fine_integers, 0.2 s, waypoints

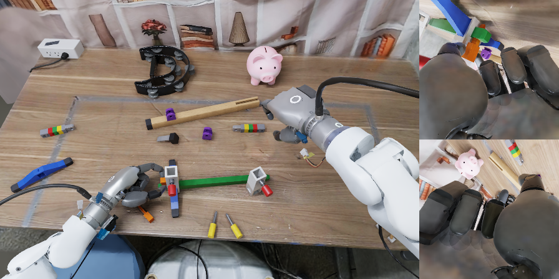R 501 -142 238, 35 -3 -94, -91 -26 -33, 27, tips -37 -146 233, -36 -182 233, -9 -140 134, 11 -142 126, 27 -153 114. L 429 135 54, 16 -83 -53, 98 18 1, 21, tips -38 153 226, -38 181 226, -13 148 138, 9 151 137, 24 157 119. Camera 111 -3 786, 53 2 -85, 3 -100 0
50109,-14228,23826,-23136,17776,-4462,2739,-3694,-14629,23339,-3598,-18195,23336,-864,-13986,13397,1110,-14212,12623,2715,-15271,11383,42925,13539,5435,14322,17129,-7813,2104,-3800,15300,22599,-3753,18111,22607,-1299,14836,13834,899,15083,13729,2399,15727,11942

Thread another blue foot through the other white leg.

50105,-14227,23829,-23138,17774,-4462,2981,-3652,-14710,23316,-3590,-18166,23328,-864,-13986,13397,1110,-14212,12623,2713,-15278,11379,42793,14353,6910,14313,17126,-7806,2378,-3778,15340,22582,-3743,18080,22596,-1298,14836,13834,899,15083,13729,2399,15727,11942
